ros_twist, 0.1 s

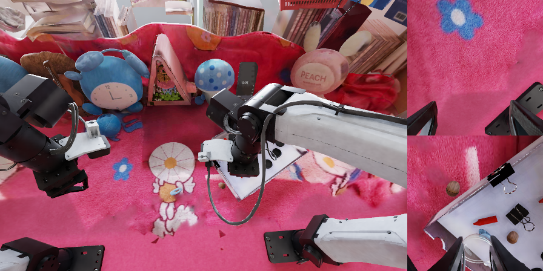R 194 -144 92, -2 -1 -100, 99 -11 -2, 26. L 182 246 134, -2 0 -100, -82 -57 1, 69. Camera 35 -26 547, 50 -7 -86, -7 -100 4

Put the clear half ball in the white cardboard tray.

right_twist: {linear: {x: 0.097, y: -0.049, z: -0.001}, angular: {x: 0.00, y: 0.02, z: 0.29}}
right_gripper: {position: 0.000}
left_twist: {linear: {x: 0.000, y: 0.000, z: 0.000}, angular: {x: 0.00, y: 0.00, z: 0.00}}
left_gripper: {position: 0.070}
